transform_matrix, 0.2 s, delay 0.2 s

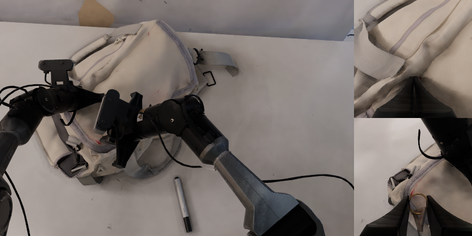R 353 169 177, 4 71 -70, 100 -9 -4, 23. L 487 268 93, 55 -16 -82, -1 -98 18, 0. Camera 84 -1 895, 41 3 -91, 8 -100 0
right matrix: 0.091 0.995 0.040 0.353 0.699 -0.093 0.710 0.169 0.710 -0.037 -0.704 0.177; gripper: 0.023
left matrix: 0.837 -0.014 0.548 0.487 0.085 -0.984 -0.155 0.268 0.541 0.176 -0.822 0.093; gripper: 0.000

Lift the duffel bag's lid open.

right matrix: 0.231 0.955 0.184 0.373 0.689 -0.294 0.662 0.109 0.687 -0.026 -0.726 0.182; gripper: 0.000
left matrix: 0.876 -0.007 0.482 0.473 0.079 -0.984 -0.160 0.267 0.475 0.178 -0.862 0.067
